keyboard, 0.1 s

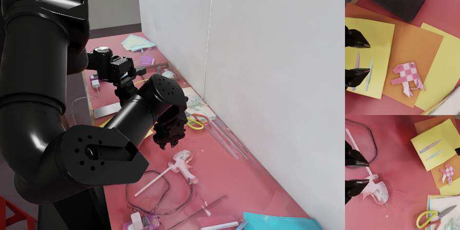R -25 559 544, -9 94 33, 96 -1 29, 23. L -204 619 823, 1 100 -6, 87 -4 -49, 38. Camera 709, -1 62 78, 100 1 0

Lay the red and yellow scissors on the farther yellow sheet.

R> x1 L> d27 r2 k3 q5 j1
